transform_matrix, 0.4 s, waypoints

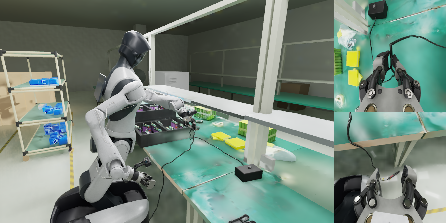R 27 -440 10, 85 -12 -51, -14 -99 0, 63. L 432 -287 238, 22 -70 -68, -95 -1 -30, 6. Camera -332 -1364 714, 43 87 -25, 89 -45 0
right matrix: 0.508 -0.137 0.850 0.027 -0.074 -0.991 -0.115 -0.440 0.858 -0.005 -0.514 0.010; gripper: 0.063
left matrix: -0.206 -0.952 0.225 0.432 -0.715 -0.011 -0.700 -0.287 0.669 -0.305 -0.678 0.238; gripper: 0.006

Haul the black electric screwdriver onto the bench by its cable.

right matrix: 0.509 -0.136 0.850 0.028 -0.073 -0.991 -0.114 -0.440 0.858 -0.004 -0.514 0.009; gripper: 0.064
left matrix: -0.206 -0.951 0.230 0.435 -0.710 -0.017 -0.704 -0.288 0.673 -0.308 -0.672 0.244; gripper: 0.000
